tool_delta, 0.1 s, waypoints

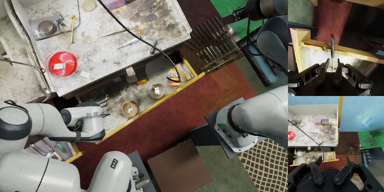R 325 637 470, -19 89 42, 90 -2 44, 88. L -276 1195 186, 17 97 17, -72 0 70, 34. Camera 1021, 0 97 25, 100 0 0

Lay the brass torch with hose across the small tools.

L495498507500499499499
